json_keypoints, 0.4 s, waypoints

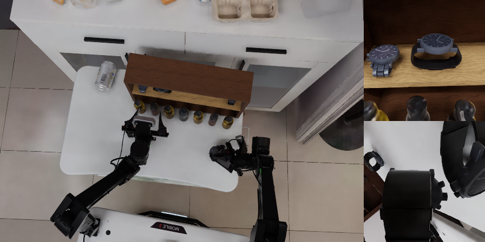R 337 -131 87, 0 83 -56, -55 -47 -69, 21. L 447 144 158, 98 2 -20, 2 -100 -1, 79. Camera 171 -27 1394, 21 4 -98, 18 -98 0
{"right": {"points": [336.6, -230.4, 154.7, 347.9, -121.4, 101.7, 325.3, -140.7, 73.1]}, "left": {"points": [329.7, 142.2, 182.5, 448.0, 94.5, 158.0, 446.5, 193.9, 158.6]}}

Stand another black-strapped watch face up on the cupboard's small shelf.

{"right": {"points": [318.7, -206.6, 181.9, 338.8, -113.8, 107.9, 331.0, -125.5, 93.7]}, "left": {"points": [329.7, 142.3, 182.5, 448.0, 94.9, 158.0, 446.5, 193.6, 158.6]}}
